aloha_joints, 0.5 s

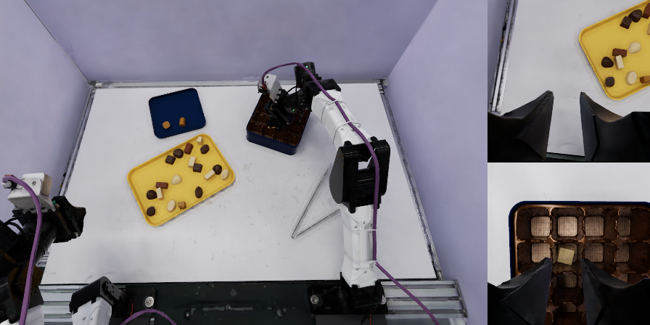R joints 9 139 124 -46 -36 -49, 539 -136 76, 28 65 -71, 92 -38 2, 34. L joints 28 33 45 -47 20 14, 197 357 211, 84 7 -54, 9 -100 0, 30. Camera 25 -43 803, 44 1 -90, -1 -100 -1
[0.496, 0.573, 0.786, -0.826, 0.342, 0.240, 0.35, 0.165, 2.426, 2.160, -0.811, -0.635, -0.858, 0.40]

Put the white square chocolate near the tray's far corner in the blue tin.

[0.497, 0.573, 0.786, -0.826, 0.342, 0.240, 0.36, 0.267, 2.335, 2.200, -0.752, -0.619, -0.744, 0.40]
